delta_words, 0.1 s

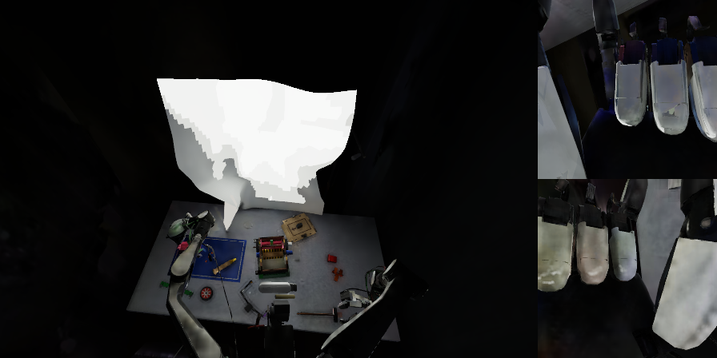R 312 1133 209, -35 87 34, -2 -37 93, 36, tips 43 103 70, 47 41 76, 26 76 6, 41 75 -7, 54 72 -21. L -401 1122 549, 0 87 50, -100 3 -6, 36, tips 45 -101 69, 44 -39 71, 25 -71 7, 30 -78 -18, 50 -69 -22. Camera 1209, 0 77 64, 100 -1 0

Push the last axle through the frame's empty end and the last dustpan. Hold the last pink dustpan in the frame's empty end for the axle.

R right 0 open 5t500499500i500501500 L left 4 down 3 away 2 tipleft 2 close 3t500500500i500500500r500500500
